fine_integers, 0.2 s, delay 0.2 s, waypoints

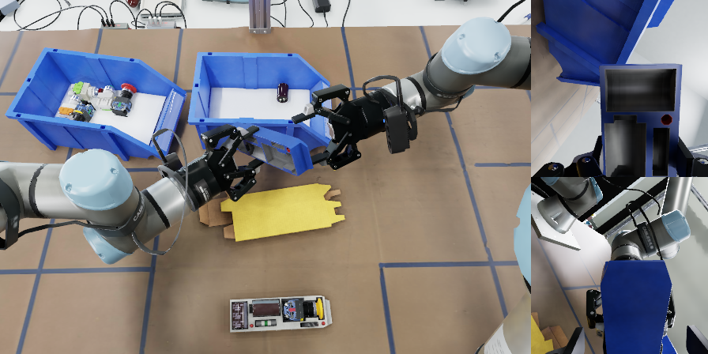R 481 -63 232, -34 93 -11, 50 28 82, 86. L 502 9 197, 63 -77 -12, 49 27 83, 61. Camera 152 2 771, 44 -1 -90, -2 -100 0
48091,-6250,23186,-2422,-19617,-15707,8583,50155,912,19694,13596,10006,794,6053

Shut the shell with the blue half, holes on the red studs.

46936,-3431,22986,-2344,-19553,-15809,8564,50123,961,19664,13544,10047,783,4168
